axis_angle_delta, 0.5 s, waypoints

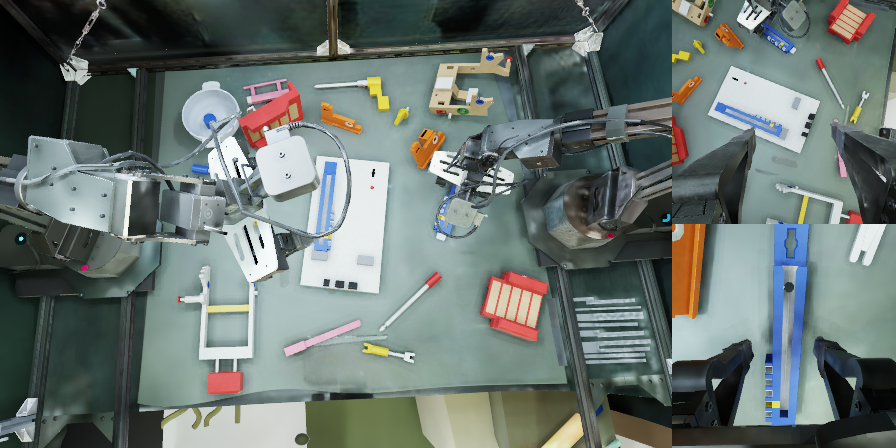R 80 -243 26, 0 -1 -100, -39 -92 1, 51. L -53 57 354, 18 -59 -79, -96 -29 0, 62. Camera -204 20 861, 26 -1 -97, -6 -100 -1

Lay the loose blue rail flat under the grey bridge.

right position: 0.0 -0.3 -1.0; rotation: -0.99 0.14 -0.06 0.6; gripper: 5.0
left position: 0.1 0.3 0.6; rotation: -0.94 0.00 -0.35 0.8; gripper: 6.3
